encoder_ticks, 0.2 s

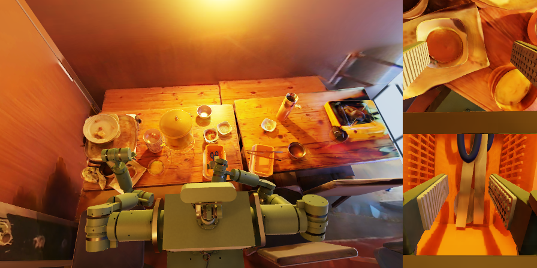R joints 133 -107 24 88 19 -112 -108, 380 -80 55, 29 2 -96, 3 -100 -1, 45. L joints -111 -101 100 -135 18 141 -38, 387 443 142, 27 2 -96, 63 -76 16, 85. Camera -119 22 1366, 49 -1 -87, -4 -100 -1
3563,833,2318,3052,2266,774,819,45,783,893,3190,516,2253,3656,1611,85

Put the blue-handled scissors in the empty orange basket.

3563,833,2318,3052,2266,774,819,38,783,893,3190,516,2253,3656,1611,85
